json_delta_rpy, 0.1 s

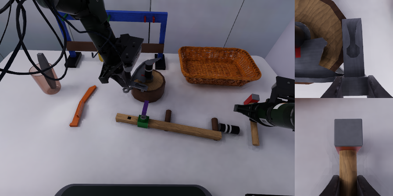R 274 -364 39, 60 -15 -79, -25 -97 0, 16. L 350 38 96, -8 -33 -94, -96 26 -2, 24. Camera -19 -18 439, 65 -3 -76, 0 -100 3

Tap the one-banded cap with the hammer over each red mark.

{"right": {"position": {"x": 2.3, "y": 8.5, "z": 10.1}, "rotation": {"roll": 0.1, "pitch": 0.2, "yaw": 1.9}, "grip": 0.00}, "left": {"grip": 0.00}}
